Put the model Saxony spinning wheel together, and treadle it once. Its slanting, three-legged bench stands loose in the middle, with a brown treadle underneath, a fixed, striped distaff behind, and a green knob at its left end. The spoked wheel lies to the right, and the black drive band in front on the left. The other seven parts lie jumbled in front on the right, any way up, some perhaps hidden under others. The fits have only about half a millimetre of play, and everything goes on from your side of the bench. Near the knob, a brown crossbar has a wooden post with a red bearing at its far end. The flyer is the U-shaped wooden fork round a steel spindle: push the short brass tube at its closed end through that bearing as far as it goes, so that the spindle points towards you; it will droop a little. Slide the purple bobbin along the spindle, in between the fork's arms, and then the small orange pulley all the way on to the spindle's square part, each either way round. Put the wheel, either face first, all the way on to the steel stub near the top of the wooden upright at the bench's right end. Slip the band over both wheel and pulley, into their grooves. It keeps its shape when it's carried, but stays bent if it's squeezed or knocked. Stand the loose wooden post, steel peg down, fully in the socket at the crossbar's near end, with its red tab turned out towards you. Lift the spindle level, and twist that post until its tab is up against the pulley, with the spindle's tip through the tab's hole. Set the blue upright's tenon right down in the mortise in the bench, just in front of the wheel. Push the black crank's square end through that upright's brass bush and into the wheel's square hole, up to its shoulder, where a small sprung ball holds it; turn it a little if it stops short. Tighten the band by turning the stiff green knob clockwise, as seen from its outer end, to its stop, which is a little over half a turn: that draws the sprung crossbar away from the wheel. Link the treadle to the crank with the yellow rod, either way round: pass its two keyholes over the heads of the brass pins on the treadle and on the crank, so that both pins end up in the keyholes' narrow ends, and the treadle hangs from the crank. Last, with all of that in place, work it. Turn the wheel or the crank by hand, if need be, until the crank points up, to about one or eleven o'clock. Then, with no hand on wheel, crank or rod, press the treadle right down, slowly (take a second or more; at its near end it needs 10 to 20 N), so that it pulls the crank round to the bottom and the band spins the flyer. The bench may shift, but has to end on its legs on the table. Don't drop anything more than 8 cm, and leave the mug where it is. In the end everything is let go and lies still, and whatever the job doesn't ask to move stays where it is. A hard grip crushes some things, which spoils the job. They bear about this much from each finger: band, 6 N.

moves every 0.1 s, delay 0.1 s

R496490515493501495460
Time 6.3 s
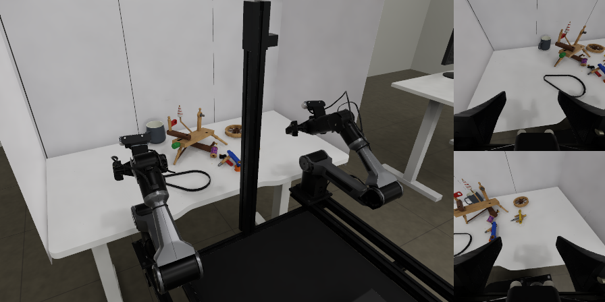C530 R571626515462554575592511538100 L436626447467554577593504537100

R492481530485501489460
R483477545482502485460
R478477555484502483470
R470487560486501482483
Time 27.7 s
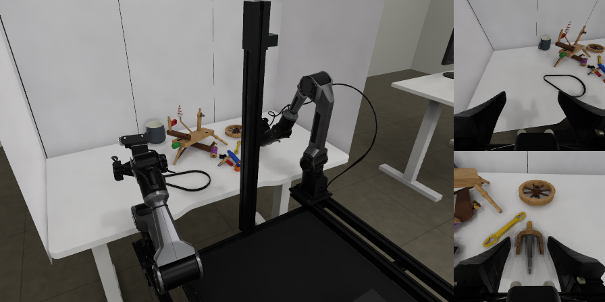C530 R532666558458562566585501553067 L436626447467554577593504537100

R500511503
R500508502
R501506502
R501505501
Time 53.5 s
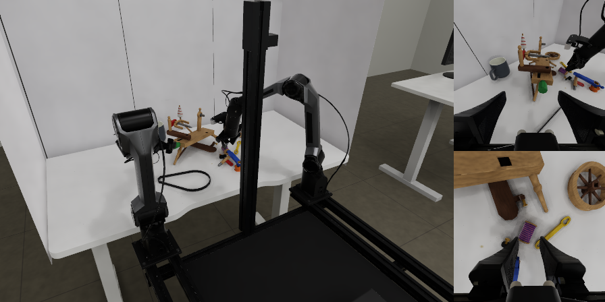C530 R503661546488593536578486561037 L441638511528541587595501469100

R498497496508524515500
R498497496507523516500
R497497496507523517500
R496495497505515513500
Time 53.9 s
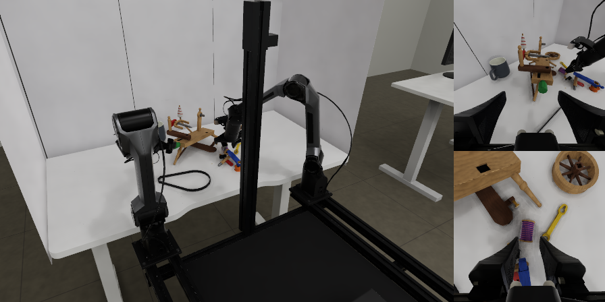C530 R504663545488588546593494536037 L441638511528541587595501469100

R496493499504507508500
R497492501503501504500
R497492501502500502500
R497492501
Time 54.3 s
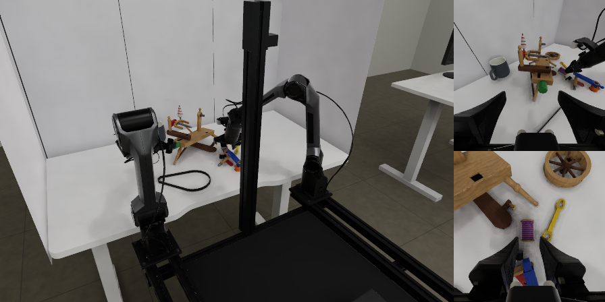C530 R504663544487586550596500526037 L441638511528541587595501469100

R498492501
R498493501
R498495501
R498497500
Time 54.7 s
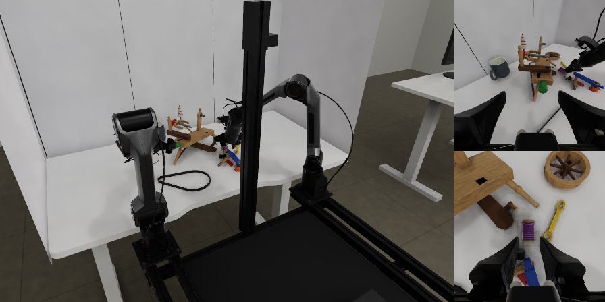C530 R503662544485585551596501527037 L441638511528541587595501469100

R499498500
hold
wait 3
R499506503
R499512505501501501500
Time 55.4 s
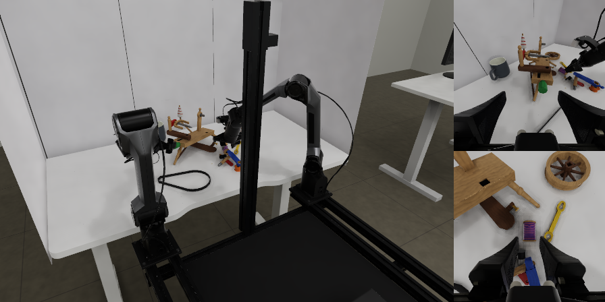C530 R503662544485585551596501527037 L441638511528541587595501469100

R499515506
R500517504
R502519503
R504519503
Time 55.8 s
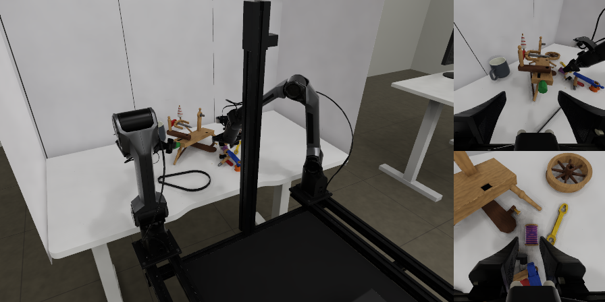C530 R501663546483583553596503526037 L441638511528541587595501469100

R504519502498501498500
R504520502498501498500
R504520502498501498500
R504518501
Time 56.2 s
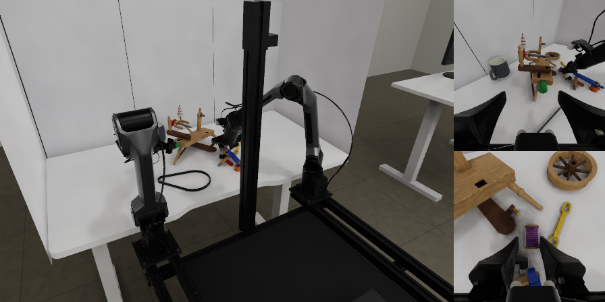C530 R501666547483583553597504526037 L441638511528541587595501469100

R505515500
R506512500
R506512499
R506512499498500497500
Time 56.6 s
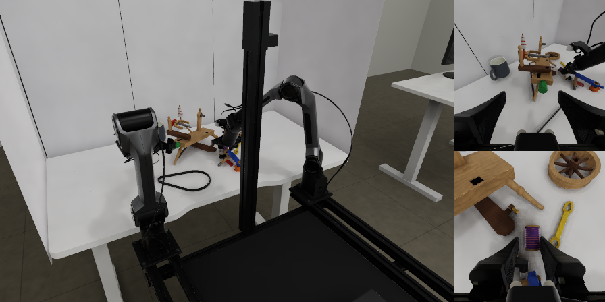C530 R501667547483583553597504526037 L441638511528541587595501469100

R505509499
R503505500
R501502500
R500501499
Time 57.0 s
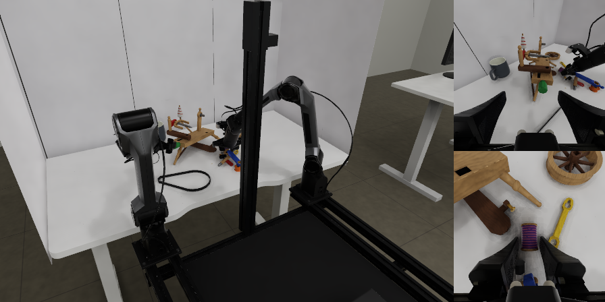C530 R502669547485584552597502525037 L441638511528541587595501469100

hold
hold
R500500499500500500481
R500500499500500501481
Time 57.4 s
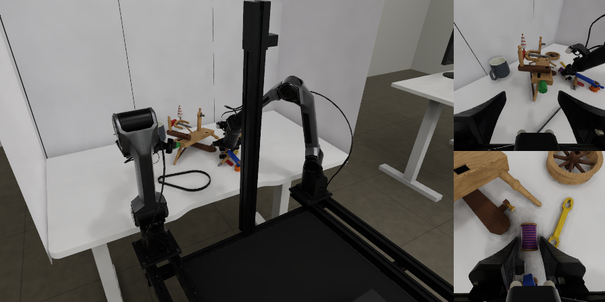C530 R502670547485584552597502525033 L441638511528541587595501469100

R500500499500500501489
R500500500500500500489
R500500500500500500489
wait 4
R501491497
R501482494
R501475492497499501490
R501470490495497503490
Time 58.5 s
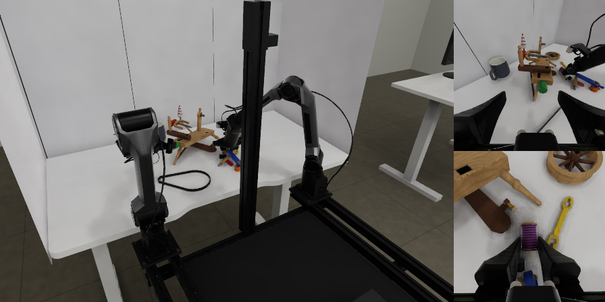C530 R502669546484585551597502525029 L441638511528541587595501469100

R495466489492494506490
R489463488490491509490
R485462489488488511490
R482462490488487512490
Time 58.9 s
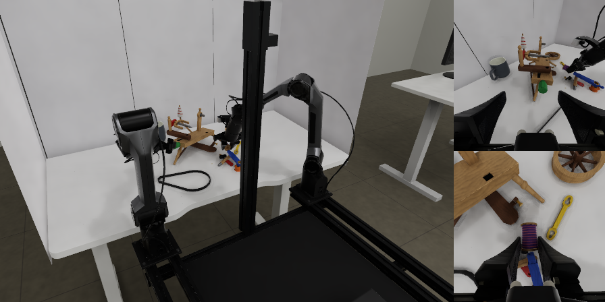C530 R502660541478589540594510531029 L441638511528541587595501469100

R479463491489485513490
R478464491489483513490
R477466490490481514490
R477468488490480513490
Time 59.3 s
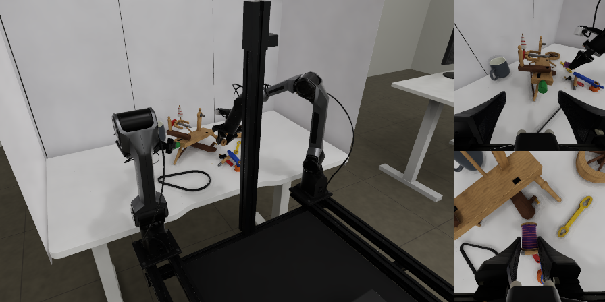C530 R496652538463590522587526543029 L441638511528541587595501469100

R475469486492478515490
R474468486493476516490
R472470488496476518490
R471471489497476520490
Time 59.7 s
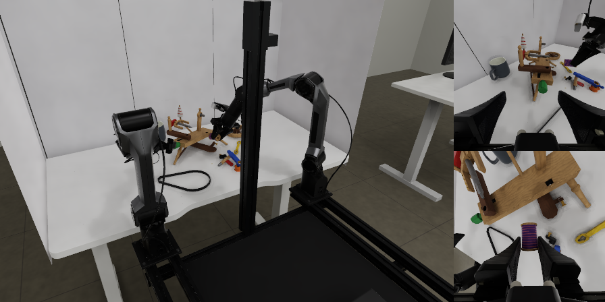C530 R490645534447585502570543557029 L441638511528541587595501469100

R470475493500479520490
R470476497501481520490
R470481503502487516490
R471485507502491513490
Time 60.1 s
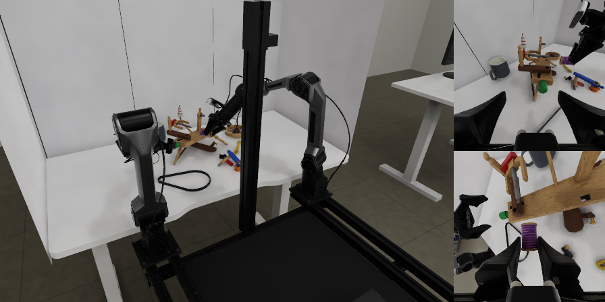C530 R481640531432573487547556569029 L441638511528541587595501469100

R479489506501495508490
R488490504501497505490
R494490503501498503490
R496490502501499503490
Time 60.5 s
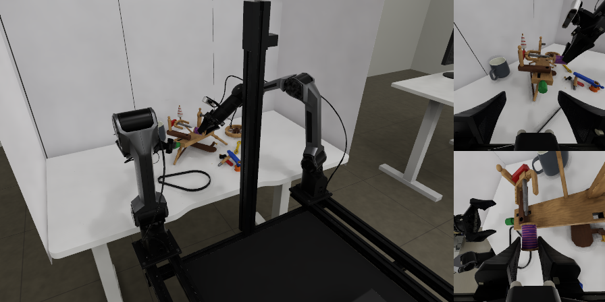C530 R476639533428568484540558571029 L441638511528541587595501469100

R496491502501499503490
R497491501501499503490
R497492501
R498495500
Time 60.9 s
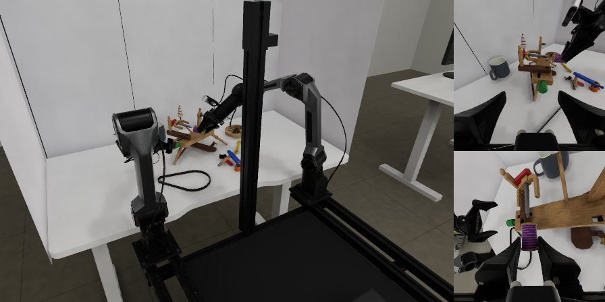C530 R475638534427567485538558572029 L441638511528541587595501469100

R499497500
hold
hold
hold
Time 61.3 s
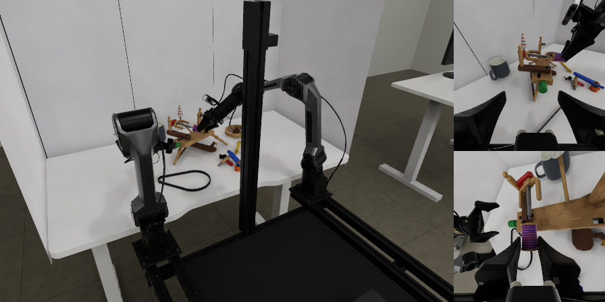C530 R475637534427566484537558572029 L441638511528541587595501469100

R498500501
R496500502
R495500503
R495502502
R497503501
R498503500
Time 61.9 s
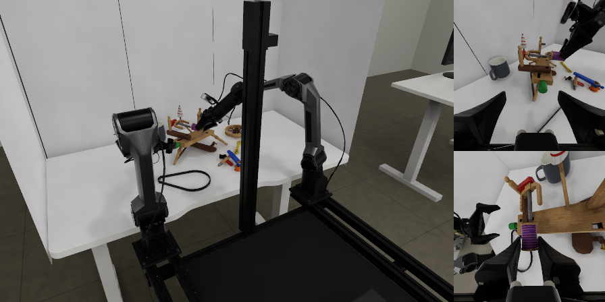C530 R473636535426566485537558573029 L441638511528541587595501469100

R499503499
R500503499
R500503499
R500503499
R500503499
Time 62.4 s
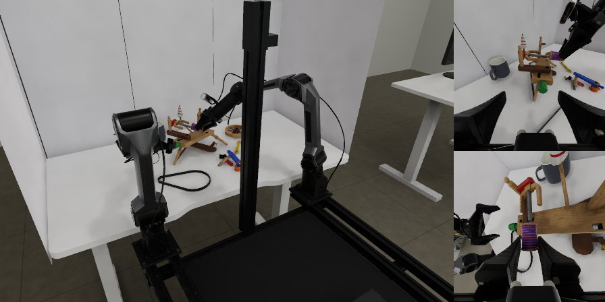C530 R473636535426566485537558572029 L441638511528541587595501469100

R500502499
hold
hold
hold
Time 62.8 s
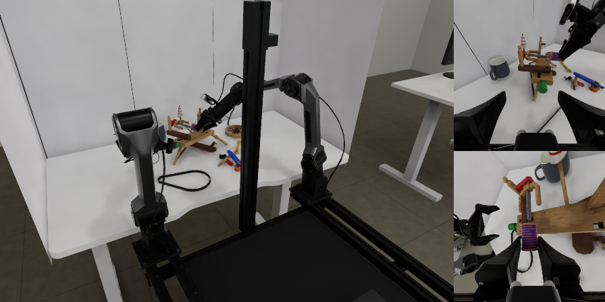C530 R473637535426566485538559572029 L441638511528541587595501469100

R500501501
R500501502
hold
hold
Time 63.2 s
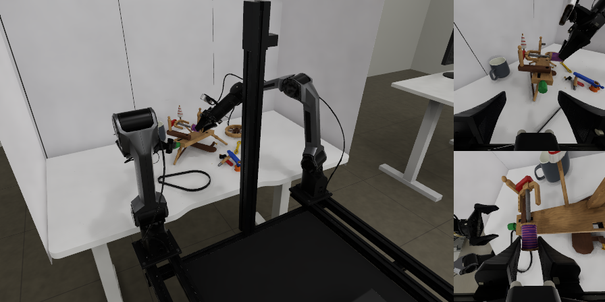C530 R473637535427566485538559572029 L441638511528541587595501469100

R499500500
R498500500
R498500500
R497499500
R497499500
R497499501
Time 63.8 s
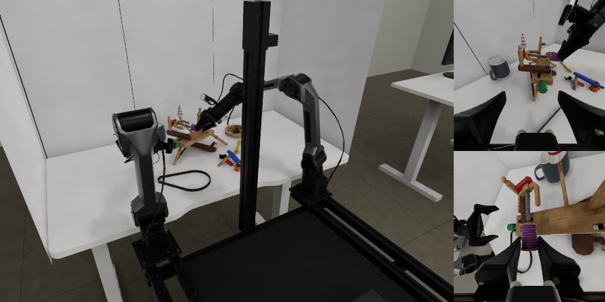C530 R472637535427566485538559572029 L441638511528541587595501469100

R497500500
R497500500
R496500500
R495500501
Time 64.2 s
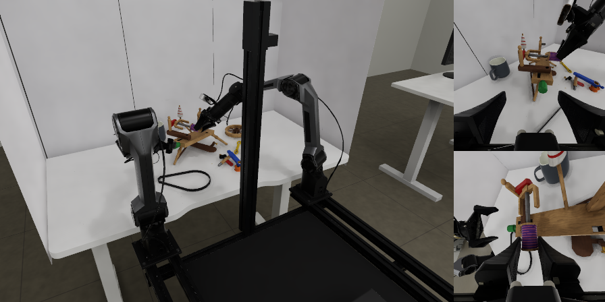C530 R472637536426566485538558572029 L441638511528541587595501469100

R494499501
R493499502
R492499502
R492499503
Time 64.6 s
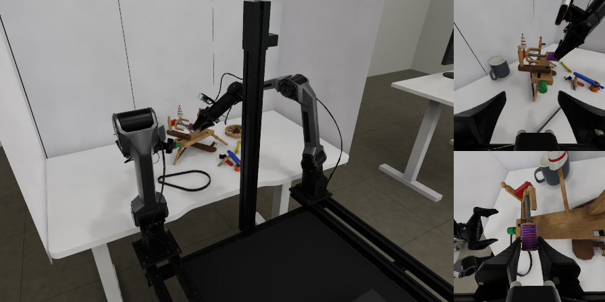C530 R470637537426566485538558572029 L441638511528541587595501469100

R493499502
R493499502499500499490
R493499502
R494499502
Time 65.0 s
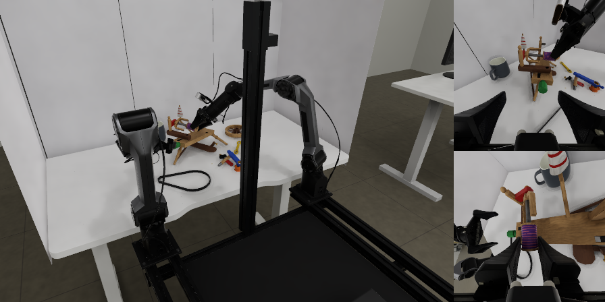C530 R468637538427566485538558572029 L441638511528541587595501469100

R493499502
R492499503
R493499502
R493499502
